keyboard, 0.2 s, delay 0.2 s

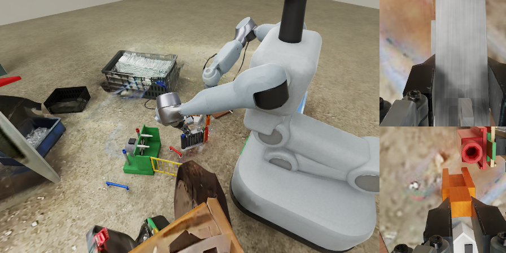R 117 886 967, 0 100 1, -92 0 -38, 14. L 13 983 897, 52 83 21, 38 0 -92, 29. Camera 1090, 0 71 70, 100 0 0

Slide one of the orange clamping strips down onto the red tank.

R> a5 s3 x14 L> f1 x29
